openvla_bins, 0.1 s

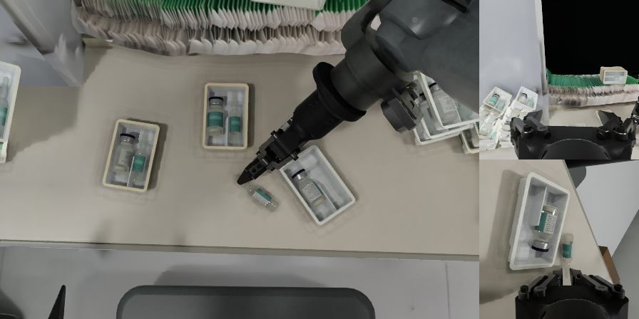R 7 24 716, -61 54 58, -43 39 -81, 14. L -205 113 481, 17 -85 51, 98 17 -5, 89. Camera 714, -1 -23 -97

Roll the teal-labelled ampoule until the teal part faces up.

128 128 128 128 128 128 39 128 128 128 128 128 128 255
